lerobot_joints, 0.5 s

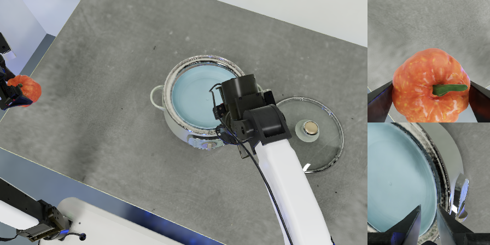R joints 37 118 116 -66 -1 85, 388 -11 160, 26 24 -94, -70 -62 -35, 17. L joints 43 105 103 -89 16 74, 277 493 168, 15 -22 -96, -52 -85 12, 76. Camera 144 -5 802, 31 12 -94, 37 -93 0
{"right_j1.pos": 37.3, "right_j2.pos": 117.9, "right_j3.pos": 116.4, "right_j4.pos": -66.5, "right_j5.pos": -0.9, "right_j6.pos": 84.9, "right_grip.pos": 19, "left_j1.pos": 43.0, "left_j2.pos": 105.2, "left_j3.pos": 102.6, "left_j4.pos": -88.7, "left_j5.pos": 15.9, "left_j6.pos": 74.0, "left_grip.pos": 87}

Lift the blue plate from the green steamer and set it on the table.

{"right_j1.pos": 37.0, "right_j2.pos": 118.9, "right_j3.pos": 111.9, "right_j4.pos": -61.2, "right_j5.pos": -1.1, "right_j6.pos": 85.0, "right_grip.pos": 20, "left_j1.pos": 43.0, "left_j2.pos": 105.2, "left_j3.pos": 102.6, "left_j4.pos": -88.7, "left_j5.pos": 15.9, "left_j6.pos": 74.0, "left_grip.pos": 62}
